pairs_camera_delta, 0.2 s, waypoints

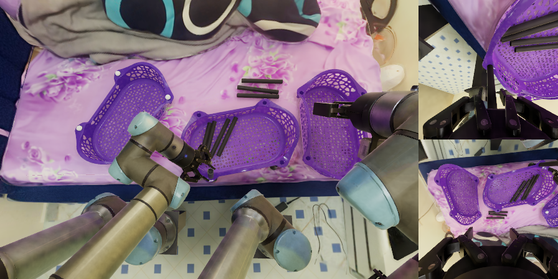R 310 -79 507, 3 -22 97, -100 -2 3, 88. L -2 121 746, 62 53 58, 52 -83 20, 43. Camera 933, -1 -26 -96

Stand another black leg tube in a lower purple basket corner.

L: position x=-7 y=-6 z=-6 rotation rx=+0.0 ry=-0.1 rz=+0.0 grip=+7
